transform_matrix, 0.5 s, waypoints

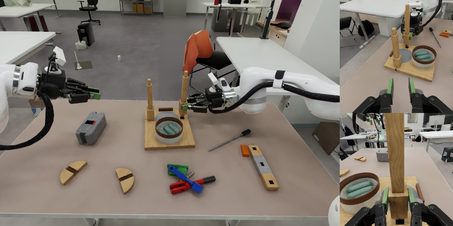R 597 -81 97, -9 99 -14, 100 9 0, 33. L 472 239 220, 42 -80 -43, -89 -46 0, 31. Camera -78 -1 563, 79 -2 -61, -1 -100 3
right matrix: -0.011 0.996 -0.087 0.597 0.144 0.088 0.986 -0.081 0.990 -0.002 -0.144 0.097; gripper: 0.033
left matrix: 0.199 -0.886 0.419 0.472 -0.383 -0.464 -0.799 0.239 0.902 -0.001 -0.432 0.220; gripper: 0.031

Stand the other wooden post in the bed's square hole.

right matrix: -0.010 0.996 -0.088 0.598 0.142 0.088 0.986 -0.082 0.990 -0.003 -0.142 0.087; gripper: 0.000
left matrix: 0.199 -0.886 0.418 0.472 -0.383 -0.463 -0.799 0.239 0.902 -0.001 -0.432 0.221
